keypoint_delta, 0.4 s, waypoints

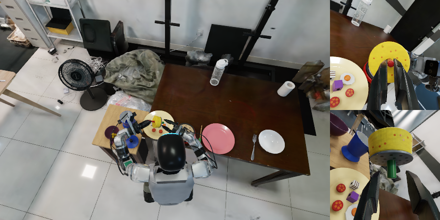R -9 965 454, -88 -5 48, 35 -75 56, 37. L -96 933 450, 88 -7 47, 35 -58 -73, 9. Camera 1163, 0 87 49, 100 0 0

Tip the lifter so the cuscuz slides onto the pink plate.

R489501504513476521487532480 L500500500497504506503494494
